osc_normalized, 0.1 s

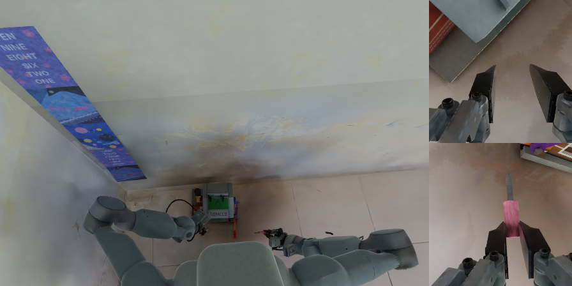R 214 -225 89, 39 53 -75, 89 -1 46, 13. L 268 85 81, 12 -25 -96, -73 -67 8, 32. Camera 64 36 1572, 41 -3 -91, -8 -100 -1

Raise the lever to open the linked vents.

[0.049, 0.035, -0.003, -0.023, -0.008, -0.012, 1.00, -0.009, -0.029, -0.002, 0.006, 0.021, 0.060, 0.37]
